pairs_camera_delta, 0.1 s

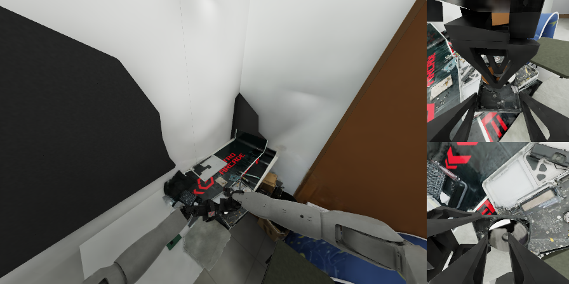R 59 426 767, -33 63 70, 94 21 25, 32. L 21 438 770, 85 22 48, 15 77 -62, 70. Base. Camera 870, 0 -83 -55

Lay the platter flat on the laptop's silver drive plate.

R: position x=+6 y=+1 z=+3 rotation rx=+0.0 ry=-0.8 rz=+1.3 grip=-1 | L: position x=-4 y=-1 z=+3 rotation rx=-0.1 ry=-0.4 rz=-0.2 grip=-20
